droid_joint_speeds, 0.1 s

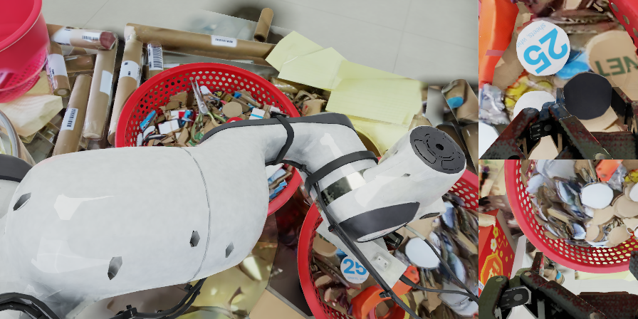R joints -6 -64 -6 -160 0 127 -11, 351 -363 407, 51 1 -86, 1 100 2, 88. L joints -33 16 -16 -109 4 124 -33, 414 -149 212, -1 0 -100, 34 94 0, 52. Camera 157 5 876, 46 17 -87, 33 -94 0

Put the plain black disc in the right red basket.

[0.00, 0.00, 0.00, 0.00, 0.00, 0.00, 0.00, 0.00, 0.00, 0.01, 0.00, 0.05, 0.01, -0.06, 0.00, 0.49]
